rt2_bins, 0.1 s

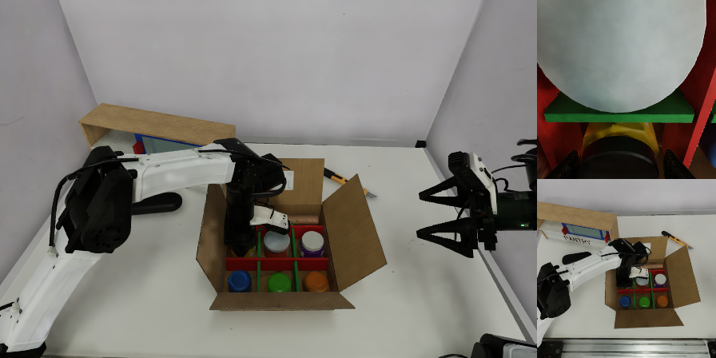R 190 -279 274, 31 85 -42, -94 33 0, 85. L 291 44 51, -1 2 -100, -100 -4 1, 65. Camera -183 -18 678, 74 0 -67, 2 -100 2

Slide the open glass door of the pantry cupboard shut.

0 128 128 128 128 128 128 24 129 127 137 127 128 128 80
